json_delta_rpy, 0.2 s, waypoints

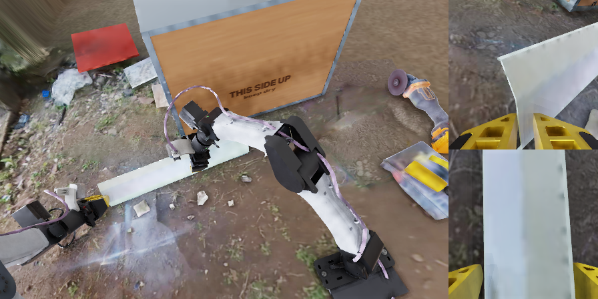R 452 40 58, 16 52 -84, 97 7 22, 67. L 403 345 50, 65 -62 -44, -53 -78 32, 12. Camera 5 -17 708, 56 -9 -82, -29 -95 -9

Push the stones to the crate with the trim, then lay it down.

{"right": {"position": {"x": -5.3, "y": 0.1, "z": -10.6}, "rotation": {"roll": 0.6, "pitch": -0.2, "yaw": 0.1}, "grip": 0.65}, "left": {"position": {"x": -2.9, "y": 9.7, "z": -4.5}, "rotation": {"roll": -0.4, "pitch": 1.0, "yaw": 0.2}, "grip": 0.38}}
